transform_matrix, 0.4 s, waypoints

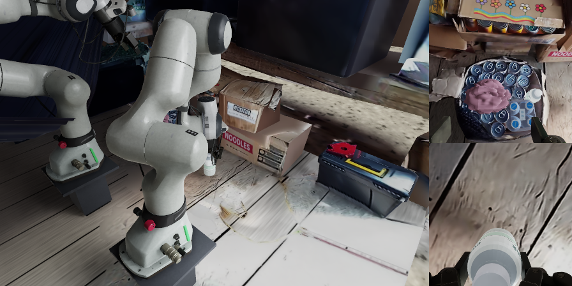R 436 -35 131, 12 7 -99, 47 -88 0, 58. L 347 340 600, 48 0 -87, 1 -100 0, 88. Camera -296 -744 921, 61 56 -56, 68 -74 0
right matrix: 0.873 0.472 0.122 0.436 0.468 -0.881 0.066 -0.035 0.139 -0.001 -0.990 0.131; gripper: 0.058
left matrix: 0.875 0.013 0.485 0.347 0.013 -1.000 0.003 0.340 0.485 0.004 -0.875 0.600; gripper: 0.088

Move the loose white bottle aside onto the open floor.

right matrix: 0.872 0.475 0.121 0.435 0.470 -0.880 0.067 -0.038 0.139 -0.001 -0.990 0.141; gripper: 0.018
